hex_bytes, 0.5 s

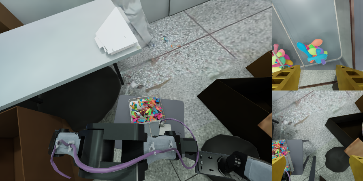R 382 244 178, 8 87 48, 99 -2 -14, 93. L 85 680 -18, -1 100 0, 99 1 -11, 50. Camera 561, -6 92 38, 100 7 0

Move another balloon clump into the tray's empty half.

800800800800800800000A9D73B62E7F2804888754
